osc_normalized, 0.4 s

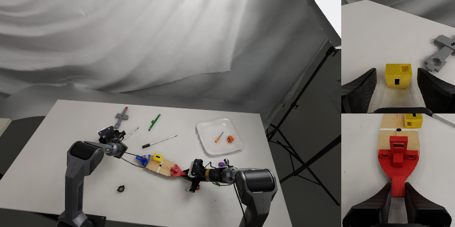R 277 -103 28, 20 74 -64, 97 -26 0, 18. L 463 347 34, 67 57 -47, 65 -76 0, 61. Camera -70 -37 919, 64 3 -77, 9 -100 3

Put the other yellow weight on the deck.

[0.000, 0.000, 0.000, 0.000, 0.000, 0.000, 0.92, 0.007, 0.004, -0.006, 0.000, 0.000, 0.000, -0.21]
